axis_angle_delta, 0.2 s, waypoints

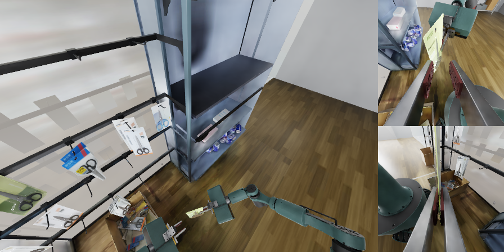R 436 -64 591, -23 85 -48, 96 26 0, 2. L 362 38 666, 48 -68 -56, -80 -60 4, 21. Base. Camera 304 0 1383, 68 0 -73, 0 -100 0

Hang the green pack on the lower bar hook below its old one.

right position: 0.0 0.0 0.0; rotation: 0.92 -0.21 0.33 0.1; gripper: 0.0
left position: 1.0 0.0 -0.4; rotation: 0.36 0.07 -0.93 6.3; gripper: 2.2
base: 0.0 0.0 0.0
